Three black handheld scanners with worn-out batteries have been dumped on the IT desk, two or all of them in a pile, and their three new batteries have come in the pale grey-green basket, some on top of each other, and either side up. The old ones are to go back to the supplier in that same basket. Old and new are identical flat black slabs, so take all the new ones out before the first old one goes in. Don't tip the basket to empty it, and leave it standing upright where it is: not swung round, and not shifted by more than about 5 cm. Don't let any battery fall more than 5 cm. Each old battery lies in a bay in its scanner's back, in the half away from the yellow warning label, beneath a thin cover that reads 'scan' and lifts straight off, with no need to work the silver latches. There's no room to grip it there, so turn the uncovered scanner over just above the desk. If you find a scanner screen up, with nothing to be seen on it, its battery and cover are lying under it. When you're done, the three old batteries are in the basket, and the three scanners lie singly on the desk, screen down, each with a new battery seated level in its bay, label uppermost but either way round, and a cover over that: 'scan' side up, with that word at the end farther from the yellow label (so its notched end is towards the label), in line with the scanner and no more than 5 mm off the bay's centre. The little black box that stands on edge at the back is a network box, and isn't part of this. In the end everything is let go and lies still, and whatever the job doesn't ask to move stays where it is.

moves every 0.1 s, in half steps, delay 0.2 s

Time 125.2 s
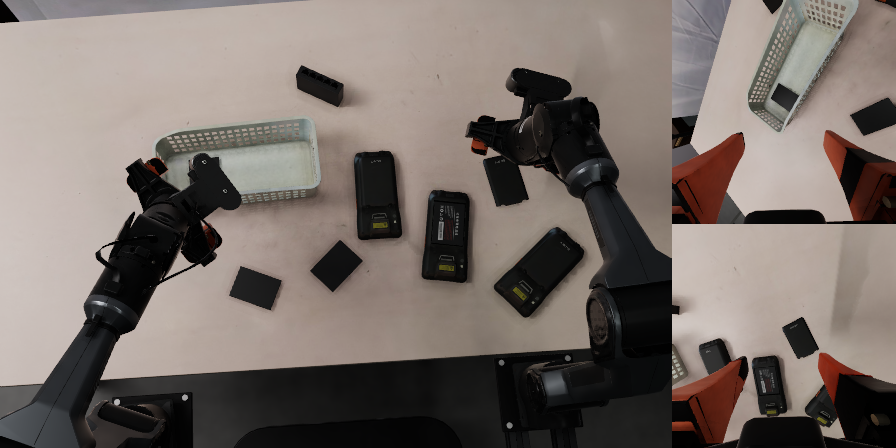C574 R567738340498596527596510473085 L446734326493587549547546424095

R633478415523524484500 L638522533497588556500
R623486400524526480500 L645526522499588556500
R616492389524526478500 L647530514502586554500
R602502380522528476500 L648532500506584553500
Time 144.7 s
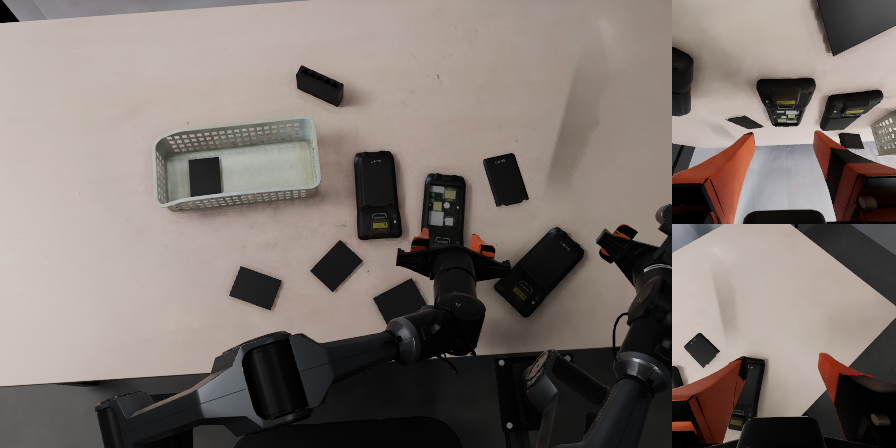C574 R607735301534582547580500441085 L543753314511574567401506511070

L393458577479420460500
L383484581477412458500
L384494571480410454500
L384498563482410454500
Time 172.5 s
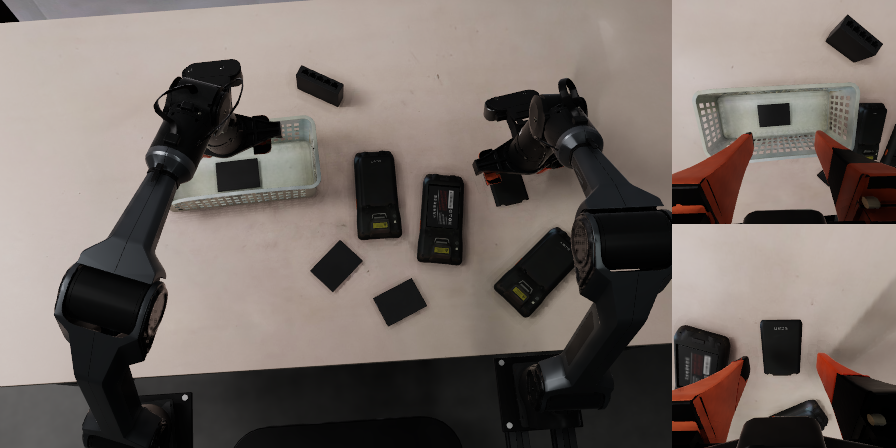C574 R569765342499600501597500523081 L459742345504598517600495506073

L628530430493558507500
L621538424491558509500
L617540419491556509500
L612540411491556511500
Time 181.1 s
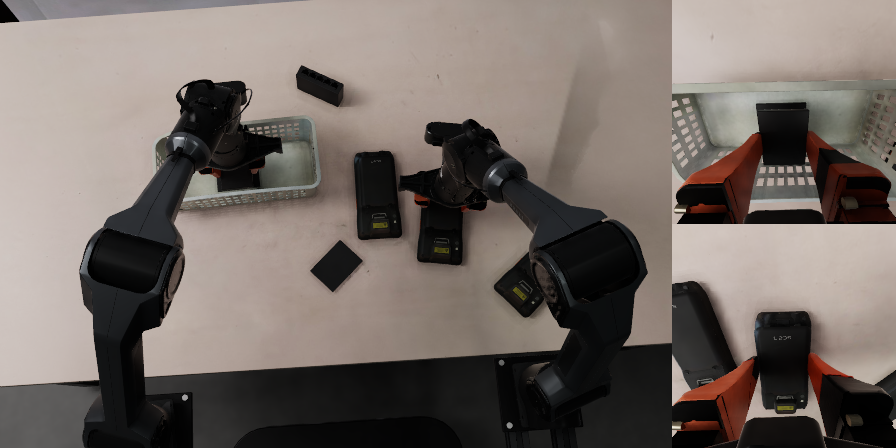C574 R540767330500600501599500489059 L453766344498600498599502513052

R500514498 L500534502
R500514498 L500522500
R500512498 L500516500
R500508496 L500514498
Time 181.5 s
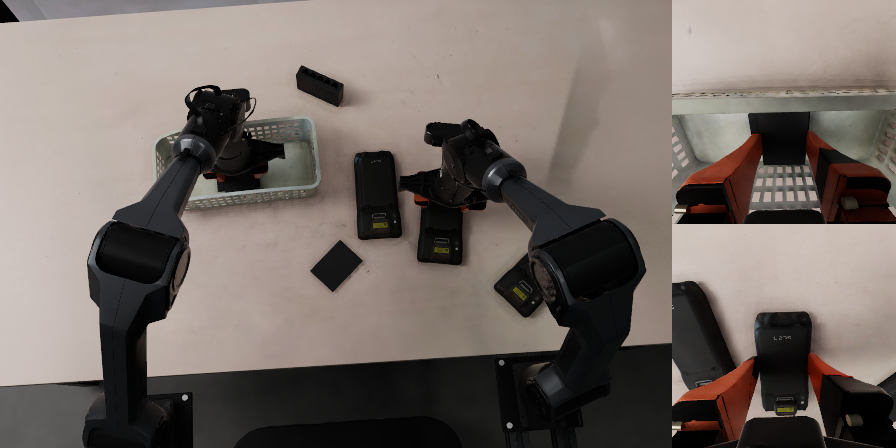C574 R540767330500600501599500489059 L454772345498600498599502513052

R500504498500500500514 L500514498500502500514
R500500498500500500513 L500514498500502500513
R500500500500500500510 L500512498500502500510
L498510498
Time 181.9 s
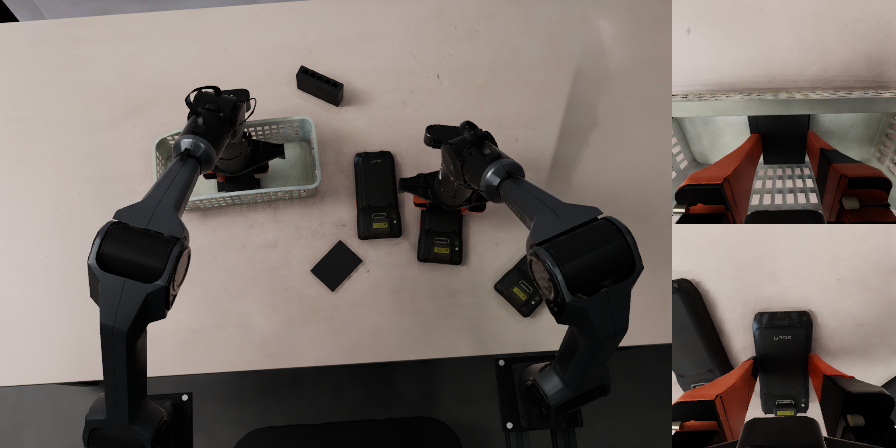C574 R540769330500600501599500489070 L454773345498600499599502513062

L498506498
hold
hold
hold
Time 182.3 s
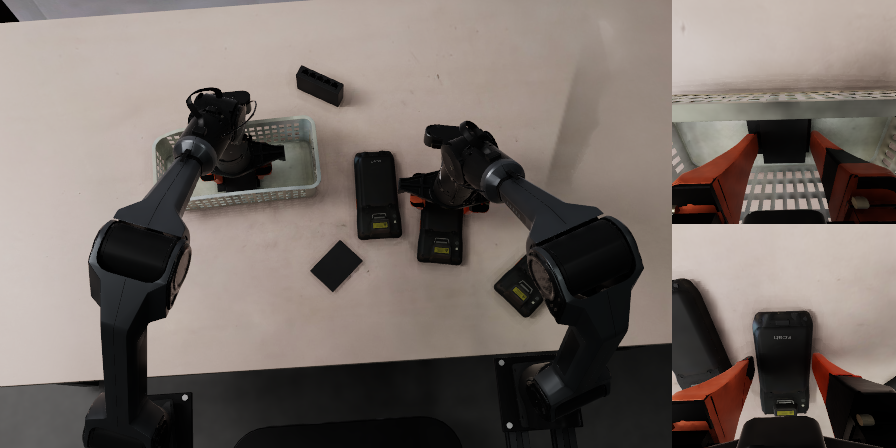C574 R540769330500600501599500489070 L454774345498600499599502513063

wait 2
R502484500500500500515 L498476500
R502470500500500500515 L496452498500498500500
R502460500500500500508 L496414498504498498500
R502450502 L498380500510498497500
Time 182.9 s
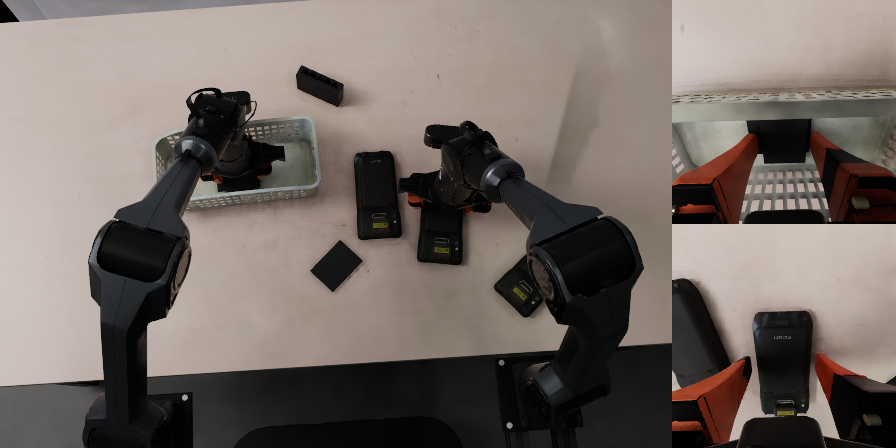C574 R541768330500600500599500489084 L454773345498600498599502513063

R502462504 L504358498518502496509
R500474504 L508350497527504494509
R500484504 L551394470518524496505
R500486504 L589442443508544501500
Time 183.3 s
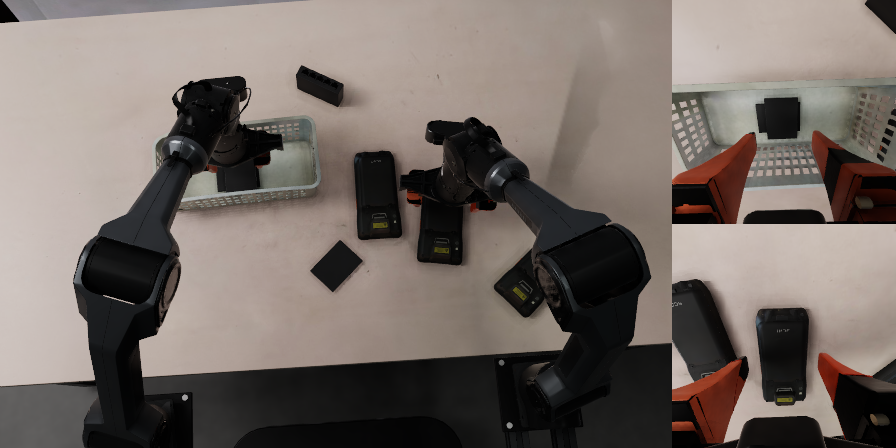C574 R540764330500600500599500489085 L455754345501600507599499512071

R500486506 L618490413496560506500
R500486506 L623510400489564507500
R500488504 L613514391489564509500
R502492502 L606512388491564507500
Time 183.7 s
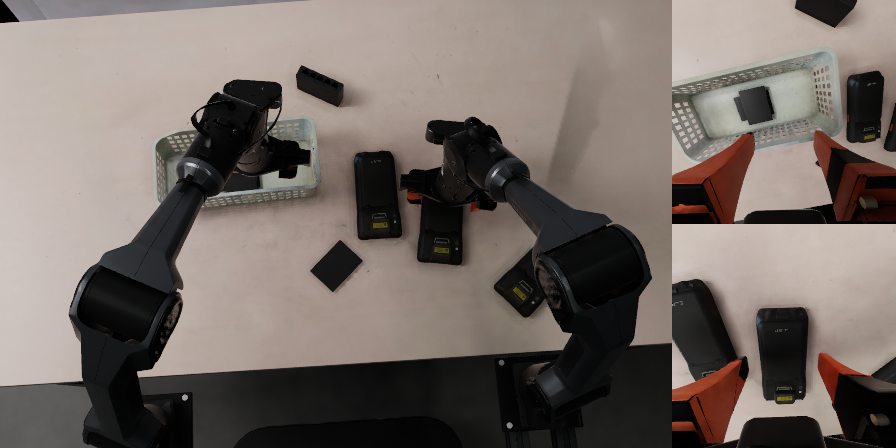C574 R540763330500600500599500489085 L471749336502600509599499484071

R502496502 L596512382493566507500
L590516379493566507500
L569548399494554505500
L553578422494542505500
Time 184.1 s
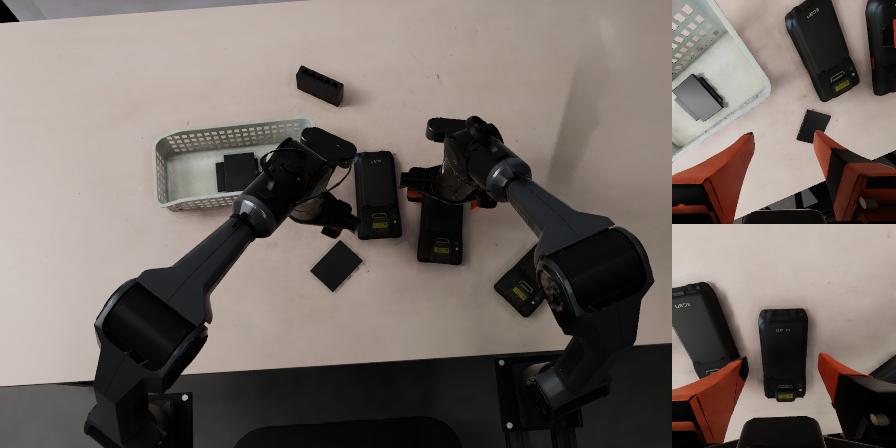C574 R540762330500600501599500489085 L488753317500600503586502449071

L530582458498524502500
L513576483498510500500
L506544499
L504518502
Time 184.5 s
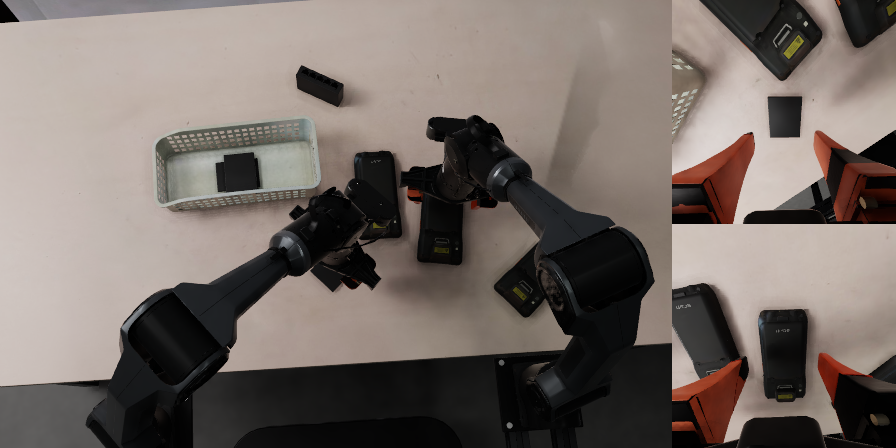C574 R540762330500600501599500489085 L494764307497600500575502434071

L504504502
hold
hold
hold
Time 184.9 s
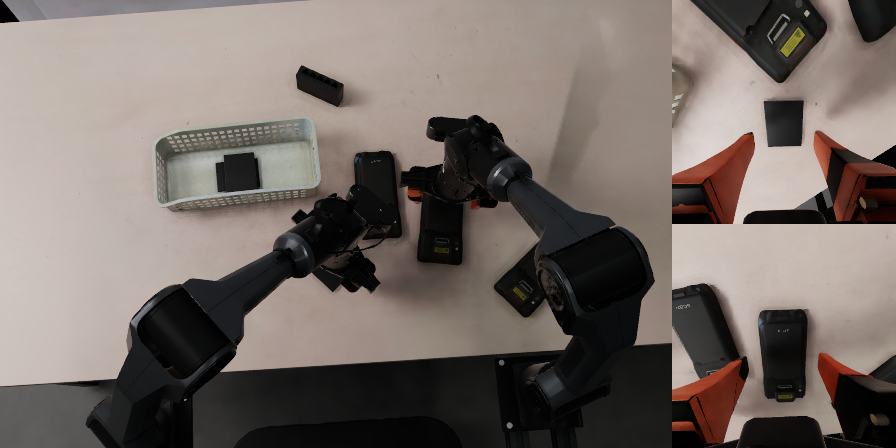C574 R540762330500600501599500489085 L495768307497600500574502433071

hold
hold
hold
hold
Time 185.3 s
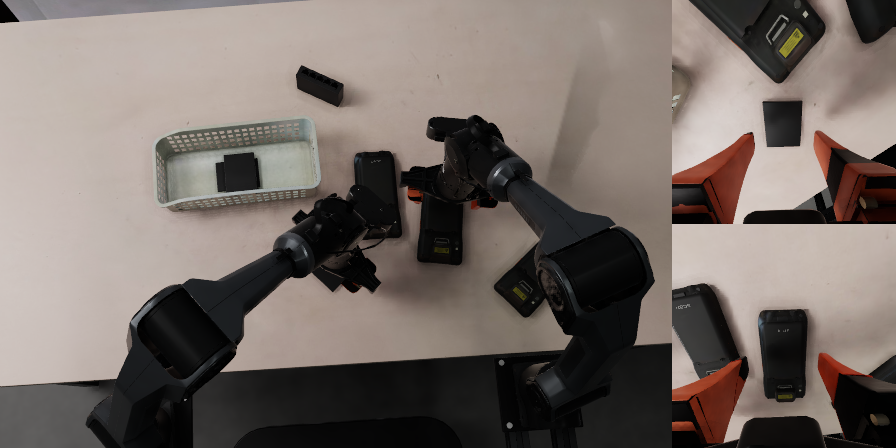C574 R540762330500600501599500489085 L495768307498600500574502433071

R512486499504500500506 L498514502502500502500
R524472500510500503506 L498528502
R553448494522500506500 L498540502
R575432486529496508500 L500542502
R592422478538496505500 L500534500
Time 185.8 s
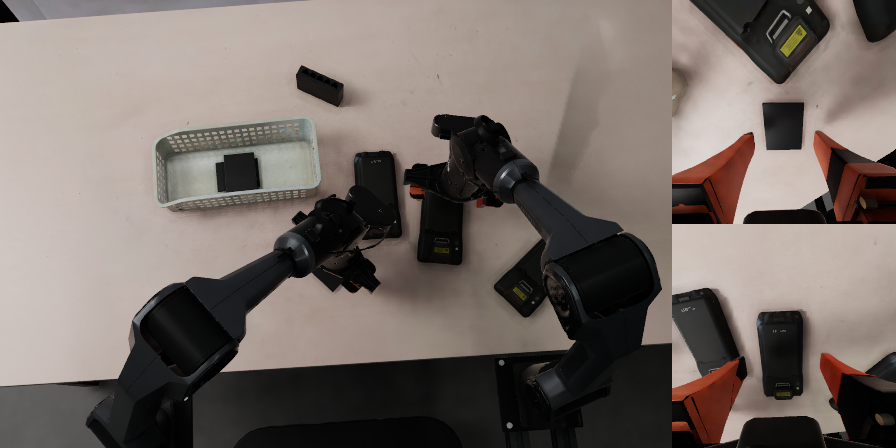C574 R544758330498600505599502487090 L495772307498600500575502433071

R597420470542494503500 L502524500
R600426456546496498500 L502512500
R601432448549496494500 L502504500
R593446439551496488500
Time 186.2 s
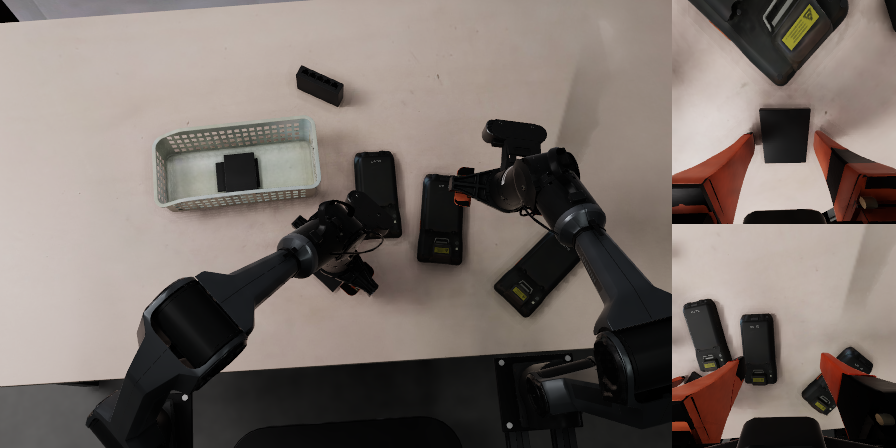C574 R560744325495596527599508489090 L494776307497600500575502433071

R587456437550498482500
R565472447540498483500
R547482462531500485500
R524492482519498490500
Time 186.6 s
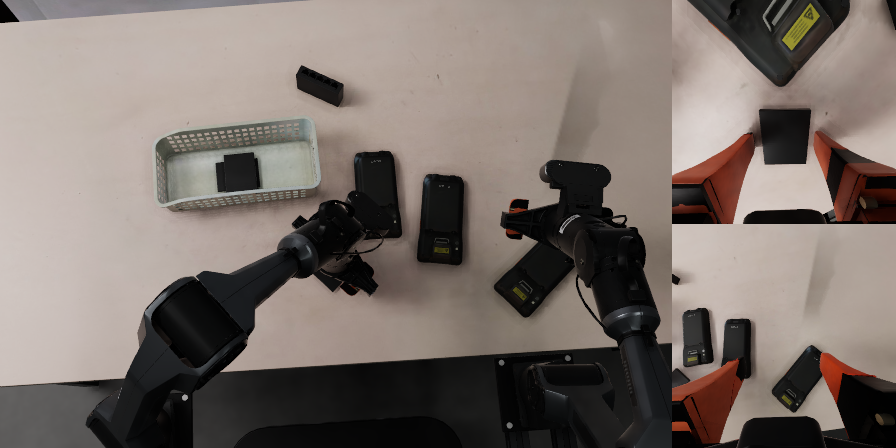C574 R575736313502586551599504490090 L494776307497600500575502433071

R510496495510498495500
R502498502504498496500 L500500502500502500461
R500500504 L500500502500500500461
R500500504 L500502500500500500474
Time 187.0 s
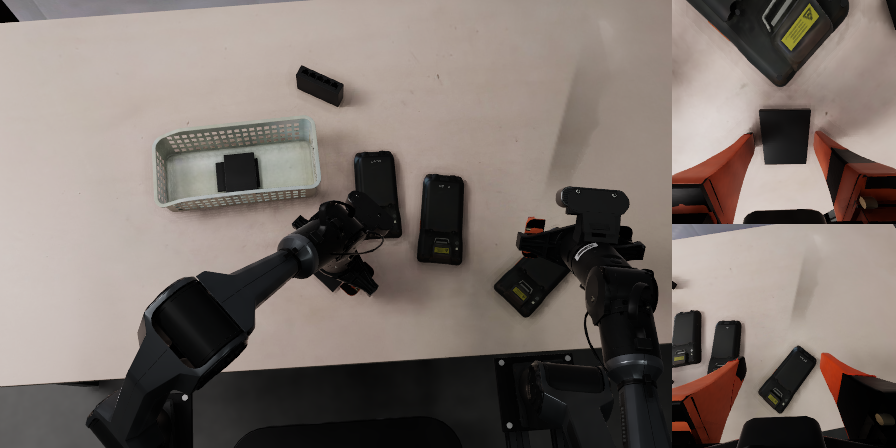C574 R578735310505583556600501490090 L495776307498600500574502433058

R500500504 L498502500500500500482
L498502500500500500482
L498500500500500500482
hold
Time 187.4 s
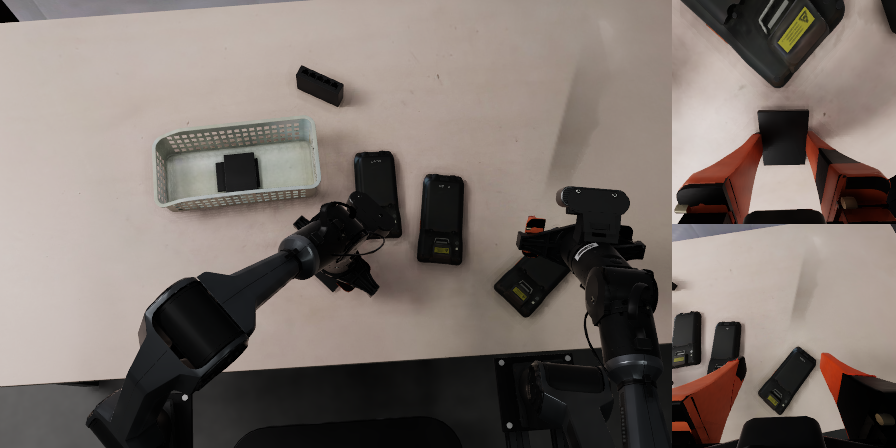C574 R578735311505582557600501490090 L495776307498600501574502433051

hold
hold
hold
hold
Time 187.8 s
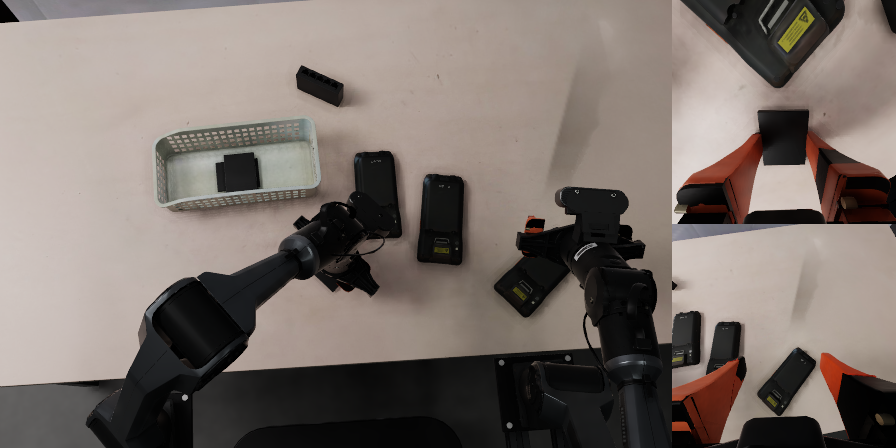C574 R578735311505582557600500491090 L495776307498600501574502433051

hold
L496478500
L496452502
L492408503500498502490
L493368507500496500490
L474362546504476494490
L453374580509456491490
L425400606511440489490
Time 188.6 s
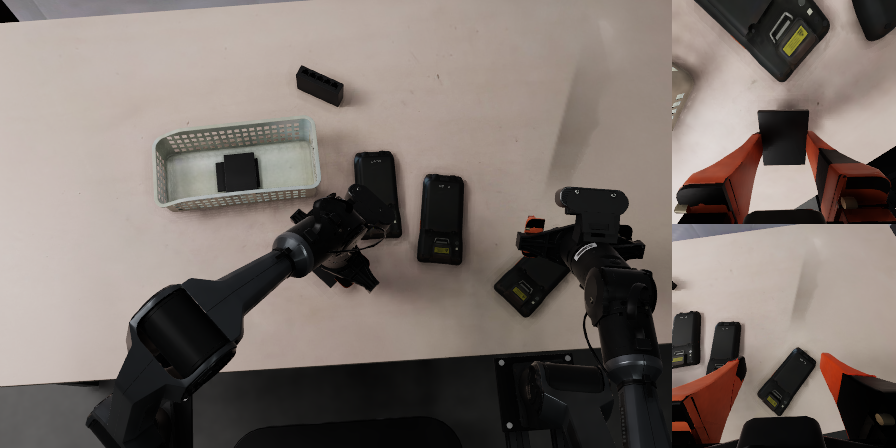C574 R578735311505582557600500491090 L494765308497600501575503434051

L408418615511434487490
L399424610513432487490
L393426606515432487490
L388424595515434487490
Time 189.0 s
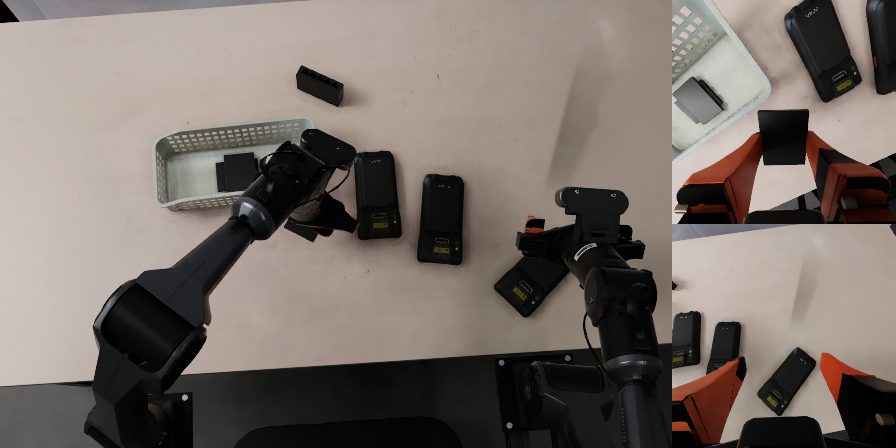C574 R578735311505582557600500491090 L482752325501600506592501460051

L380424590515434487490
L392468571505444492490
L407512557494452498490
L447544530486472501490
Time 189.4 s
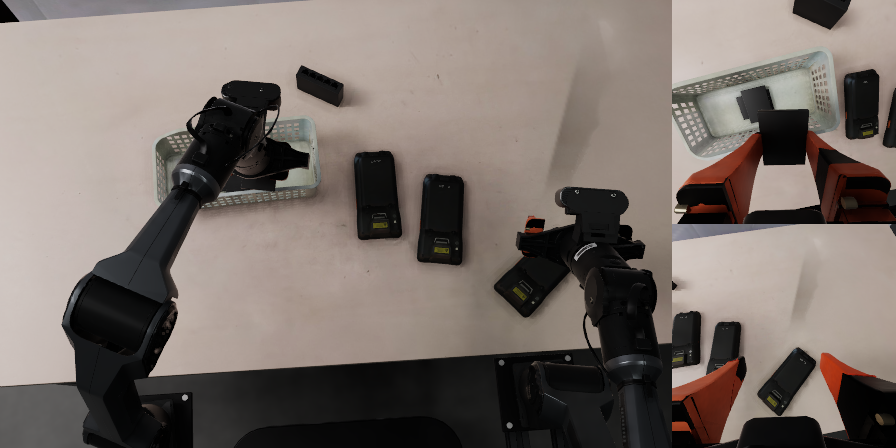C574 R578735311505582557600500491090 L461744342503599515600497500052

L479556512482486503490
L498530502488494501490
L504504502
L506486502
